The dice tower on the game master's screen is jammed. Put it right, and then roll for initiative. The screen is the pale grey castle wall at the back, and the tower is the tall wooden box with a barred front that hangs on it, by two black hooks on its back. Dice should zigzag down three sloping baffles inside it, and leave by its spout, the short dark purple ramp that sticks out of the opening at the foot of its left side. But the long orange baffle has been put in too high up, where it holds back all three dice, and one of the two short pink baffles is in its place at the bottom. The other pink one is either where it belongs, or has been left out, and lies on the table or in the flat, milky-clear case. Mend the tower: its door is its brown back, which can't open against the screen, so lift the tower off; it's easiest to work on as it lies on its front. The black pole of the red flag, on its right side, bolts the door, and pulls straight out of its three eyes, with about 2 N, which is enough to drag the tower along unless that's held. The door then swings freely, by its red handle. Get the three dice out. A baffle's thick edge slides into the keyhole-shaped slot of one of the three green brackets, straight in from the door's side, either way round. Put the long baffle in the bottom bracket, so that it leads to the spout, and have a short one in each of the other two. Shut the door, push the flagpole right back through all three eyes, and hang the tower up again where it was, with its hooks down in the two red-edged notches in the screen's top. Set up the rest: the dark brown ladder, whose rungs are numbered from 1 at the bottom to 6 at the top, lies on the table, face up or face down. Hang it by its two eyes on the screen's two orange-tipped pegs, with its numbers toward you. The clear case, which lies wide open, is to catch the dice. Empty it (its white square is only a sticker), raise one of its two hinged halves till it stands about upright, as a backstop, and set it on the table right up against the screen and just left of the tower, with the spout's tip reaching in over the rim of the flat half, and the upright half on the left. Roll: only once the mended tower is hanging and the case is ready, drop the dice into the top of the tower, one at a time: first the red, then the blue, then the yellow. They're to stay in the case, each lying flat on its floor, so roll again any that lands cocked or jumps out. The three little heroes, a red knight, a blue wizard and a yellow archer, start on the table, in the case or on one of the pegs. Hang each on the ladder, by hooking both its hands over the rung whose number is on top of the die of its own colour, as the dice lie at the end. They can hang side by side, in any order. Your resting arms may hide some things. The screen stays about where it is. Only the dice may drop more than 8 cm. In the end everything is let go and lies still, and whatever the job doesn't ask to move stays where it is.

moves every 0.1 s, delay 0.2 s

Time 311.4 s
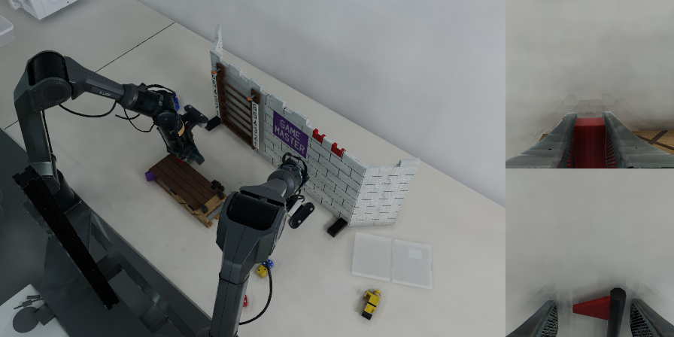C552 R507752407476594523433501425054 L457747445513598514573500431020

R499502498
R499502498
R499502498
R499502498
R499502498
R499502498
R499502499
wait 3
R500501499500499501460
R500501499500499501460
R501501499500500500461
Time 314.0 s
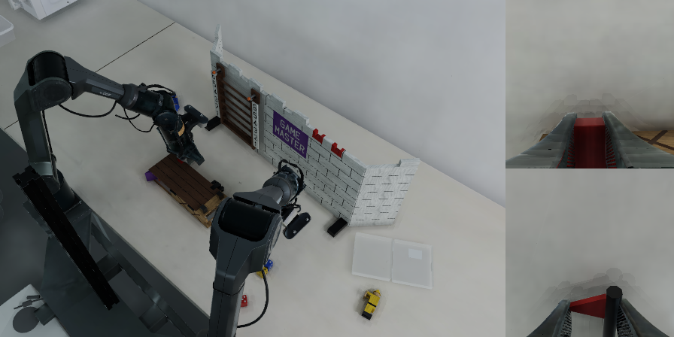C552 R504749398475595519432497427034 L457747445513598514572500431020

R505485508505501498490
R505485508505501498490
R505487507504501498490
R504491505
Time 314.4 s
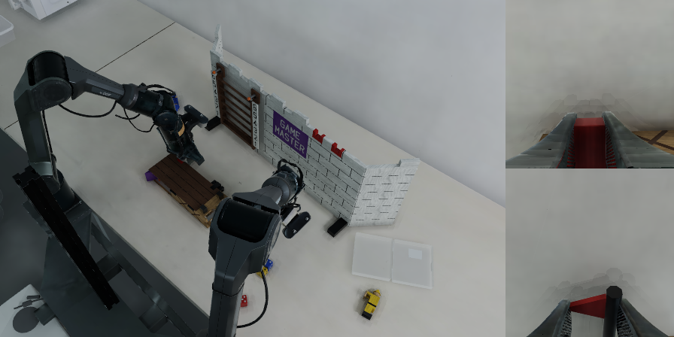C552 R504747398476595521432499427034 L457747445513598514572500431020

R503495504
R503497504
R502498503
R501499502
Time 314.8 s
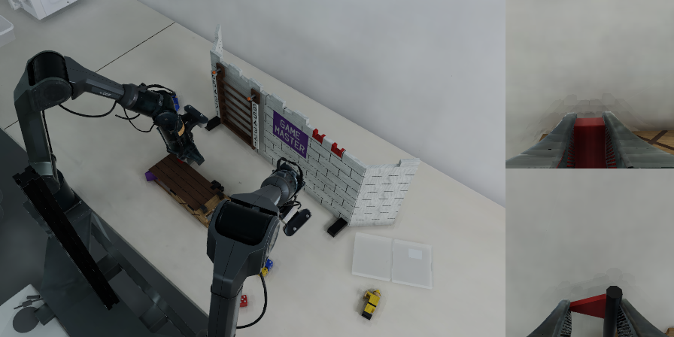C552 R505746399476595523432500427034 L457747445513598514572500431020

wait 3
R498500501
R496500503
R495500504
R494500505
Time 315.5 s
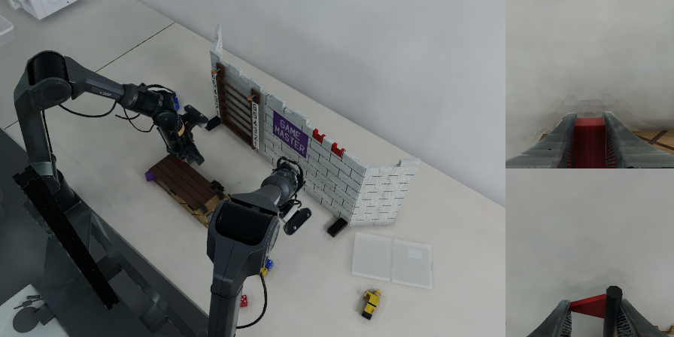C552 R505745400477594523431501427034 L457747445513598514572500431020

R495501503
R497502501
R498503499
R499503499
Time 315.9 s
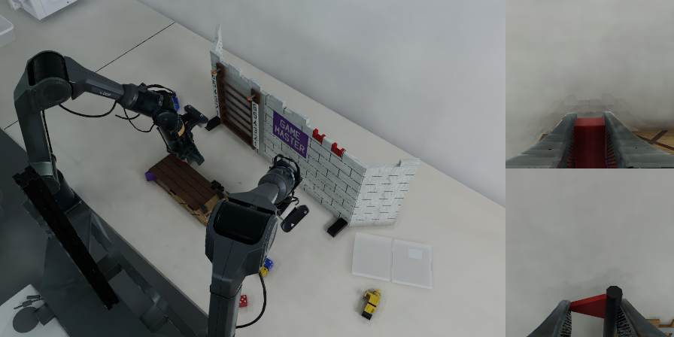C552 R503744401477594524431501427034 L457747445513598514572500431020

R499503499
R499503499
R499502499
R500502499
R500502499
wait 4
R498500502
R497500503
R495500505
R495499507
